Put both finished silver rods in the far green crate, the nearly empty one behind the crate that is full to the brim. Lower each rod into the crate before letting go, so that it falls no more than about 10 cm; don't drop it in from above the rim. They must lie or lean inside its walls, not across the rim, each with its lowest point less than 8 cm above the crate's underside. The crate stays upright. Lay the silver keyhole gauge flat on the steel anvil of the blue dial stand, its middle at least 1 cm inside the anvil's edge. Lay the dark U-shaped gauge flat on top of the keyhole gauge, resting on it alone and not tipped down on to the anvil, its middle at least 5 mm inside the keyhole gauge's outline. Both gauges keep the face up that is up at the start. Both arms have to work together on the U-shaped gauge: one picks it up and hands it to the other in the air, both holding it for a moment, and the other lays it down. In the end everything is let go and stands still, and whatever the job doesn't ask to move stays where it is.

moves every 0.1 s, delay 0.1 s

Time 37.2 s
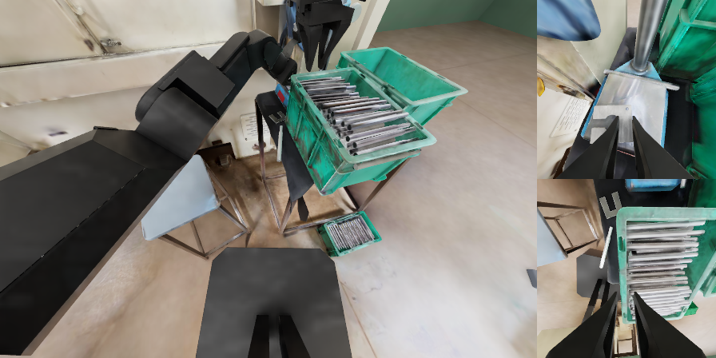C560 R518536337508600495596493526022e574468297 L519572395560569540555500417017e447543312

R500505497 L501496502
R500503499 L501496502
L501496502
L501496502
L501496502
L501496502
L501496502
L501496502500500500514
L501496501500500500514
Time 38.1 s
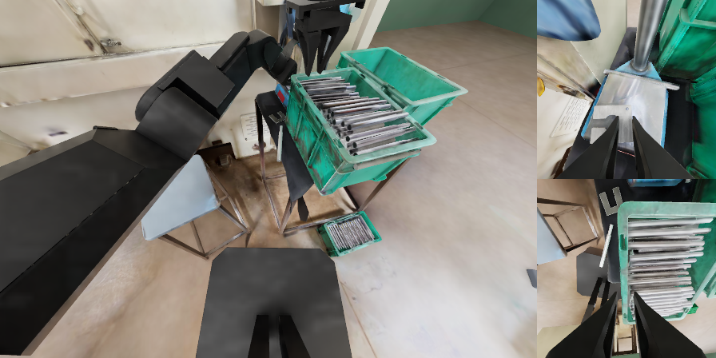C560 R518538336508599494596494526022e574469298 L519572395560569540555500417017e447542312

L501496502500500500513
L502496502
L501496502
L501496502
L501496502
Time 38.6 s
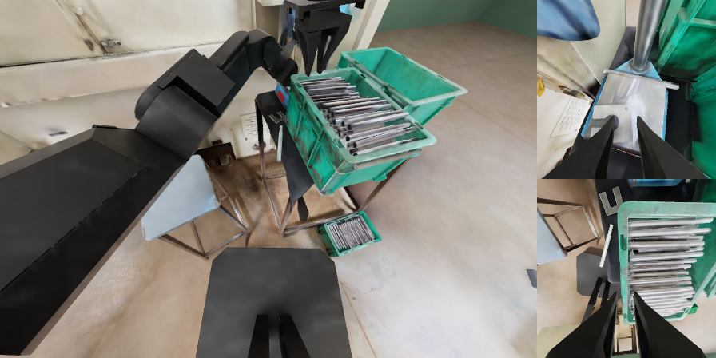C560 R518538336508599494596494526022e574469298 L519572395560569539555500416029e446542312

L501496502
L501496502
L494489496
L485483491
L479473487503499497500
L475469485503499497500
L483476488503501497500
R488503503500505497500 L481479489505499496500
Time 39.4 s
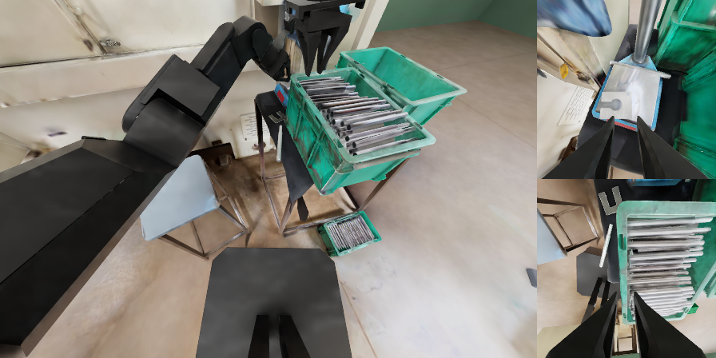C560 R518538336508599494596494526022e573469298 L510565391558571540557501418029e438547309

R477506506499511494500 L474482486504496495500
R473506507499509494500 L473486486504496495500
R477508508499509495500 L470491488506494495500
R481509509499511495500 L468492488507493493500
R481510510500511495500 L467496486507493494500
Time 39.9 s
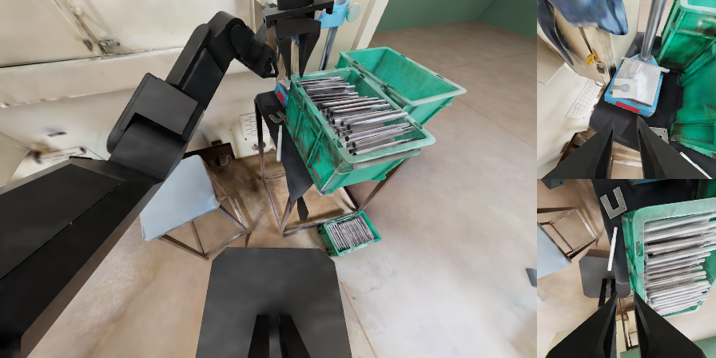C560 R509541337515598490598487512022e559470301 L498560386558565549564501423029e427555303

R482517506500509495500 L465499487506492495500
R486522505500508495500 L465495486508492494500
R490525504499507496500 L465495487508492494500
R493529502499506497500e485524511 L464498486507491495500
R495532501500505497500 L464497486507491495500
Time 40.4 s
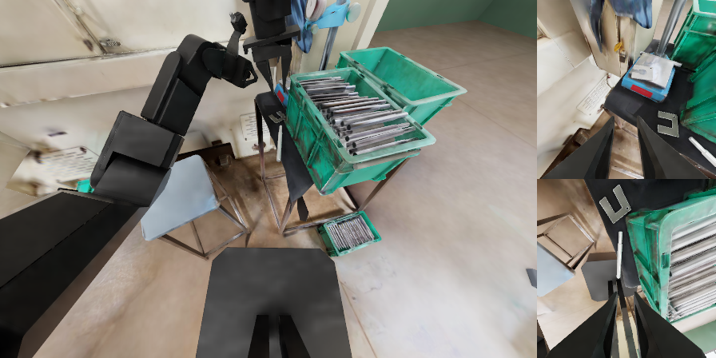C560 R501550339521597486598479498022e545477305 L482562381555554563575501434029e415567291

R496533500500504498500 L467496486507492495500
R496532497500503499500 L479496491504495497500
R499529498 L493495495
R501526498500501499500 L499492498
R501515499 L499492499
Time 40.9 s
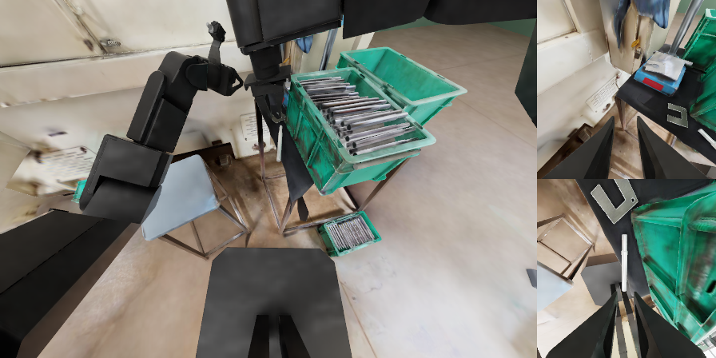C560 R501567338523596484597476492022e543489310 L472563378552548571581500441029e410572283

R502511500 L499492499
R503511501 L499492499
R503514498 L499494499
R503511498 L499497499
R502507499 L498499500
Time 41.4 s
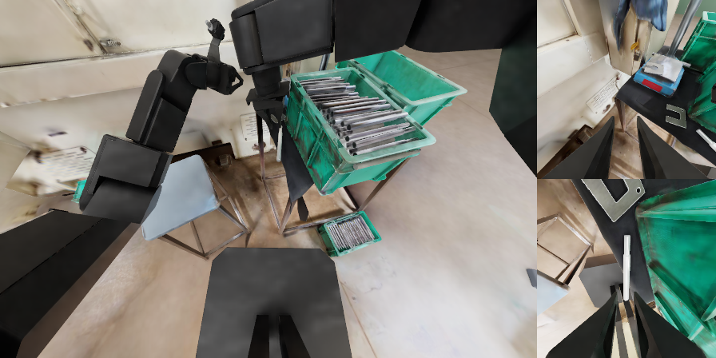C560 R501574337523596484597475492022e543494312 L472562377552547571581500441029e409572283

R503505500 L498499500
R505506500
R505507500
R505507501
R503503501
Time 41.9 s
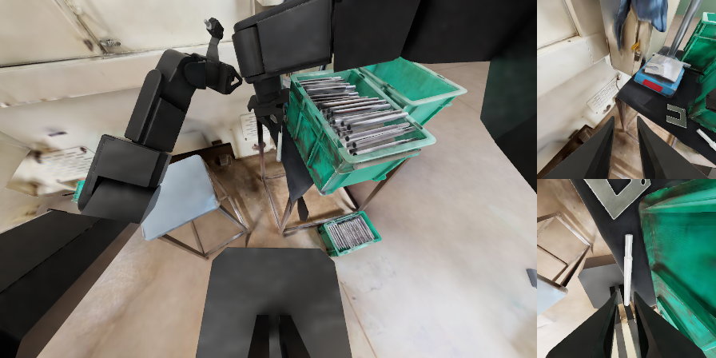C560 R501577336523596484597475493022e544497312 L471561377552547571581500441029e409572283

R503500501
R502498502
R503498502
R503498503
R503498503
R502499502
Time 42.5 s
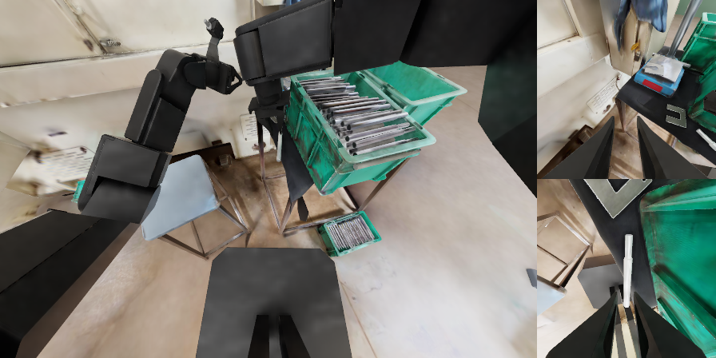C560 R502578336523596484597475493022e545498313 L471561377552547571581500441029e409572283

hold
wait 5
R502505500
R503510499
R504514497
R503513496
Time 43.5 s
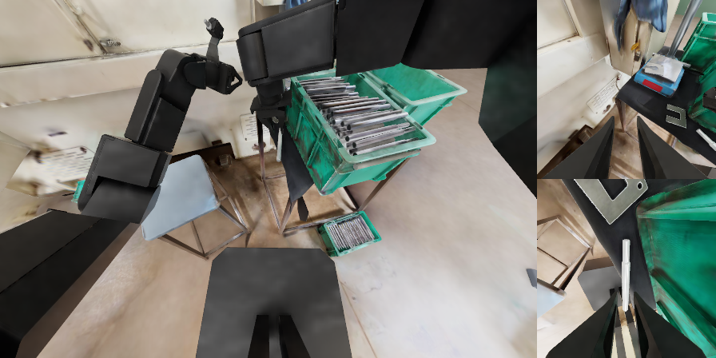C560 R503580337523596486597475492022e546499313 L471561377552547571581500441029e409572283

R502509497
R501508498
R501509497
R502511496
R502510497
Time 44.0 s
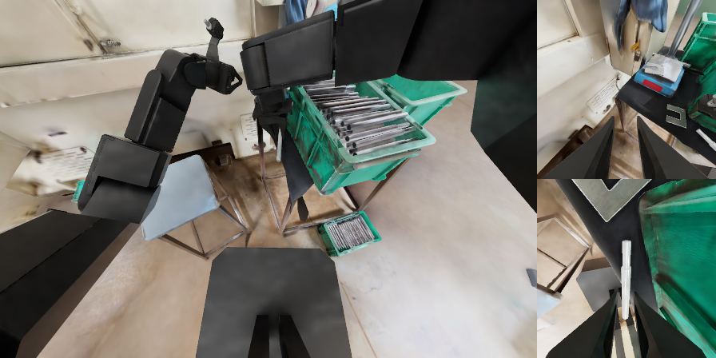C560 R504584336523596485597475492022e547503314 L471561377552547571581500441029e409572283

R501506498
R500503498
R500502499e503506501
R500502499e503506501
R500504495497501501500
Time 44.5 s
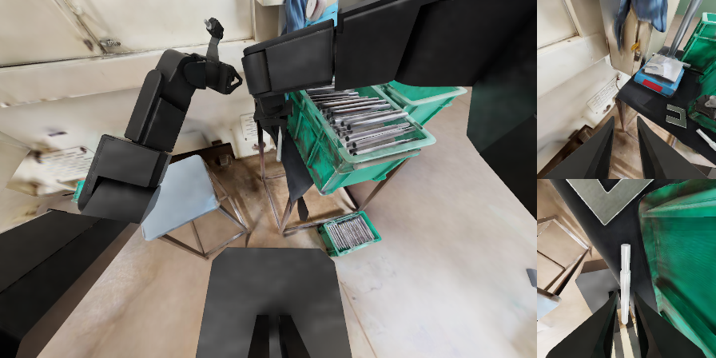C560 R504585336524596487597475493022e547505314 L471561377552547571581500441029e409572283

R500503496
hold
hold
R500501500500501500478
R500501500500501500478
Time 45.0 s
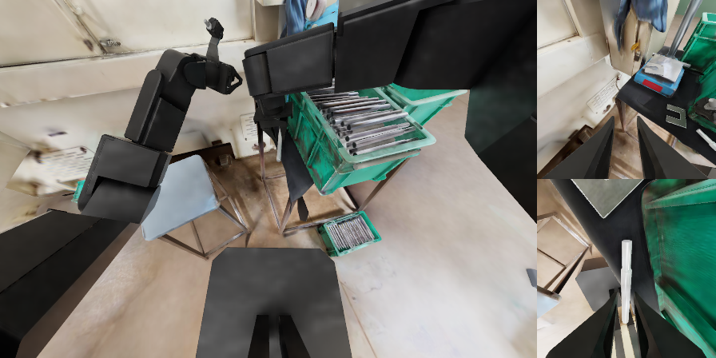C560 R504585335523596484597476492016e548505314 L471561377552547571581500441029e409572283

R500500500500500500490
R500500500500500500490
R500500501500500500490
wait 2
R497486502
R494473504
R491456508502499501490
R492443512504498501490
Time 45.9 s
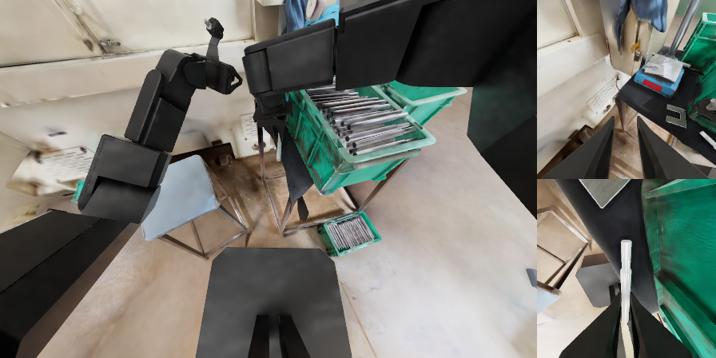C560 R504582334522595480597476493011e548503313 L471561377552547571581500441029e409572283

R492439506505495502490
R495441499504493502490
R501443494502491503490
R506442496503491505490
R518446503503492506490
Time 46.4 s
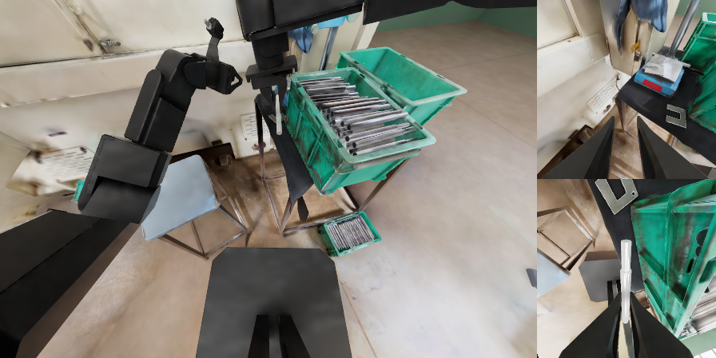C560 R502557335520597485598480502011e550484308 L471561377552547571581500441029e409572283

R524451505503491506490
R530464507503492504490e534471482
R532473509503493503490e533477483
R529481508503495502490
R531487509502496502490
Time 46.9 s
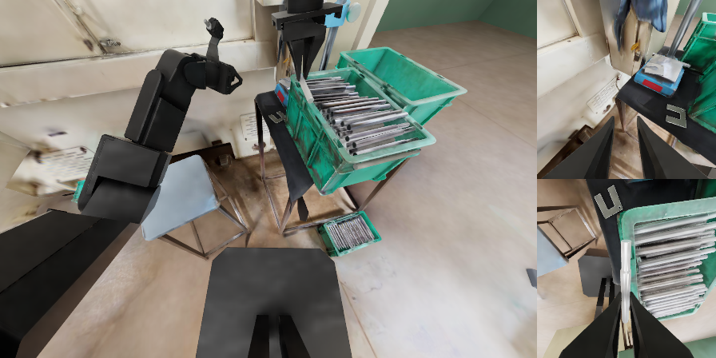C560 R515541338512599489598489515011e566472302 L471561377552547571581500441029e409572283

R534489509502496501490
R534489510502497501490
R534489511503497502490
R534490512503497501490e523490485
R534490511502498501490e520490485
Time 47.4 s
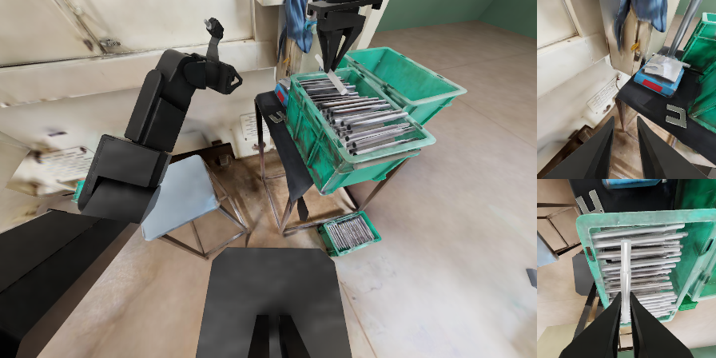C560 R530540343509599491597493523011e580472298 L471561377552547571581500441029e409572283

R534489512502499501490
R535490515503499502490
R536491516
R535491516502501501490
R535492516502499501490
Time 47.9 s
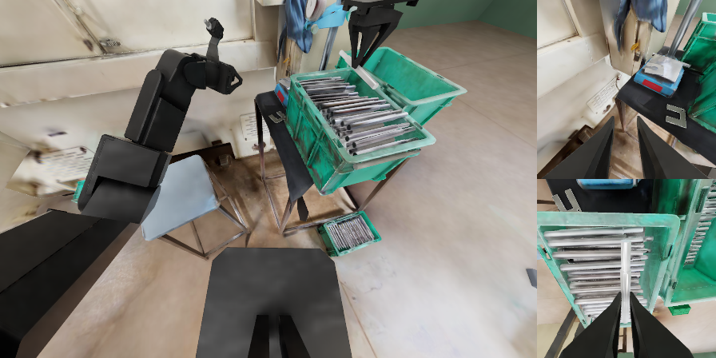C560 R546539347507599491596495528011e591472293 L471561377552547571581500441029e409572283

R535493516
R537495516501501501490
R536496516
R535497515501501501490
R536502515501501501490
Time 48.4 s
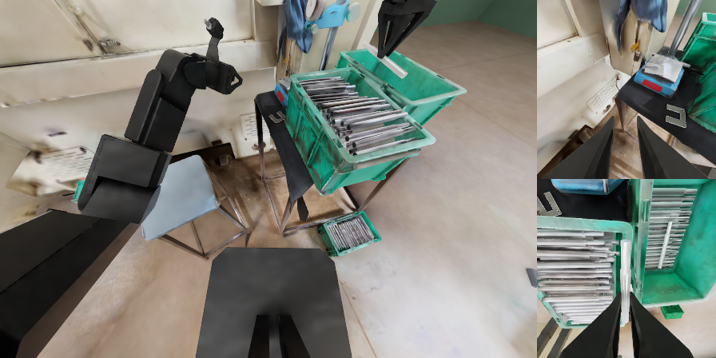C560 R562537354506600493595497532011e598474290 L471561377552547571581500441029e409572283

R537503516501500501490
R533503514
R532510514501501501490
R530517515501499501490
R526519513500500502490
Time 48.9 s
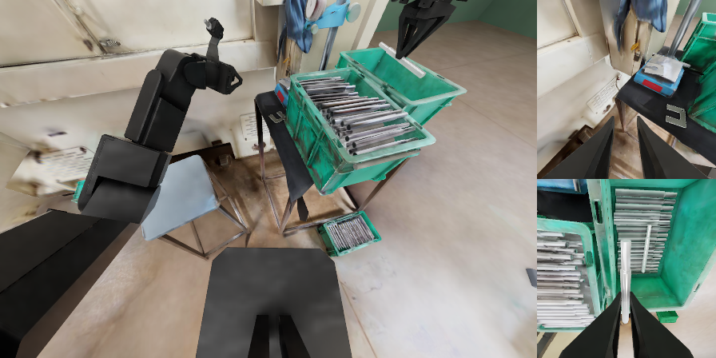C560 R576541360504600494593498536011e602478290 L471561377552547571581500441029e409572283

R521523511
R515526510502500501490
R512526507
R510530503
R508530503
